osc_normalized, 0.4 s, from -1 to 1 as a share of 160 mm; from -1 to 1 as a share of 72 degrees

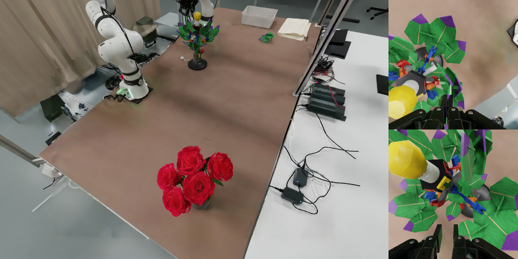R 117 45 317, 49 -8 -87, -76 -51 -39, 21. L 158 -74 393, -12 -11 -99, -62 -77 16, 3. Camera 859 -1159 866, -32 51 -80, 86 50 -3

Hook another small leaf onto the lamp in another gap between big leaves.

[0.000, 0.000, 0.000, 0.000, 0.000, 0.000, 0.51, -0.027, -0.029, -0.021, 0.038, -0.038, 0.000, 1.00]
